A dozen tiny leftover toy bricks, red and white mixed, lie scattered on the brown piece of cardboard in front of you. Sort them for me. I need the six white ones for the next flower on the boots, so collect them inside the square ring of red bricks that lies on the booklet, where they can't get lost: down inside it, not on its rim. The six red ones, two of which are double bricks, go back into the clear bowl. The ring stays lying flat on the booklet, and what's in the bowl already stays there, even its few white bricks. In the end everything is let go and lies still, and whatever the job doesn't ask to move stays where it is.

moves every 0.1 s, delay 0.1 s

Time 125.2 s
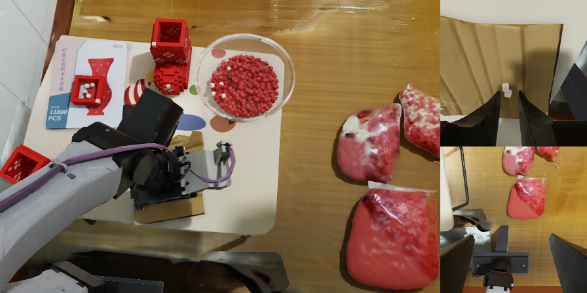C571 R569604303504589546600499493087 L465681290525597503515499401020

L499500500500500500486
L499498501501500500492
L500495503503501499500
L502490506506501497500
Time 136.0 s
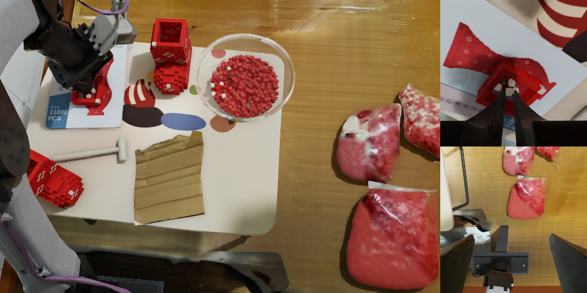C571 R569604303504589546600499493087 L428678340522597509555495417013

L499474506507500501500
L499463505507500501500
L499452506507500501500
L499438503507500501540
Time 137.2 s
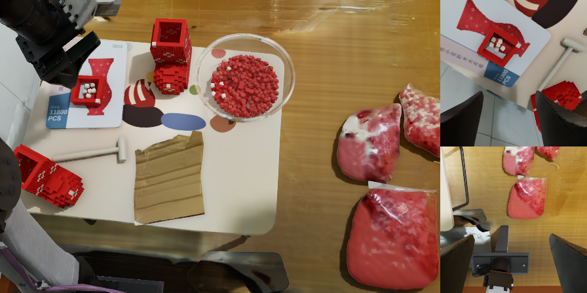C571 R569604303504589546600499493087 L428652336522597510555496417060

L500486498504500501500
L500486498504500501500
L500486499504500501500
L500488499503500501500
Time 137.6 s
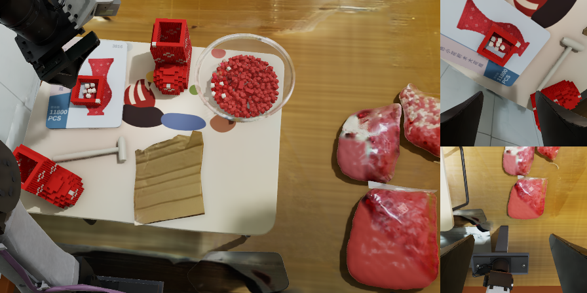C571 R569604303504589546600499493087 L428650335522597511555497417060

L500493499
L500498500
hold
hold
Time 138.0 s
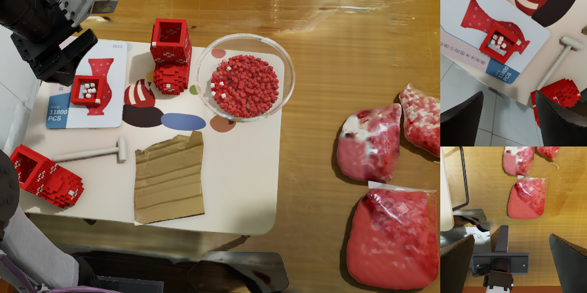C571 R569604303504589546600499493087 L428648335522597513555499417060

hold
hold
hold
hold
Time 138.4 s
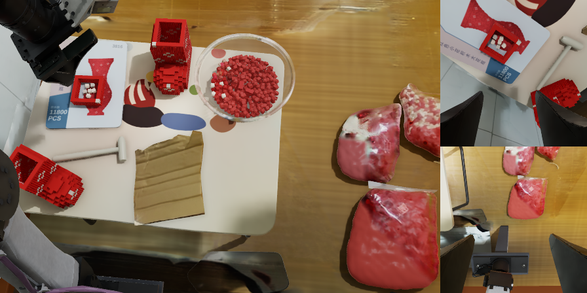C571 R569604303504589546600499493087 L428648335522597513555499417060

hold
hold
hold
hold
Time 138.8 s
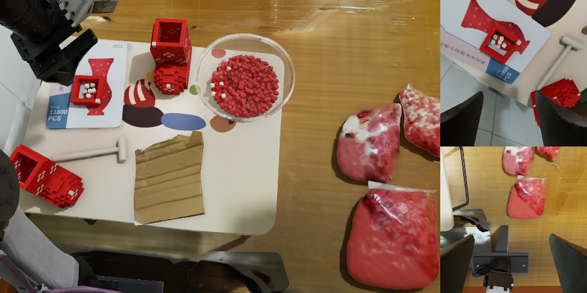C571 R569604303504589546600499493087 L428648335521597513555499417060

hold
hold
hold
hold
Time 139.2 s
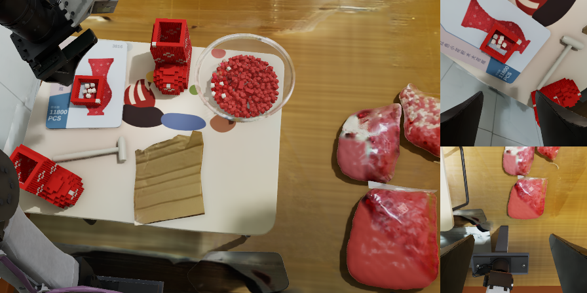C571 R569604303504589546600499493087 L428648335521597513555499417060

done
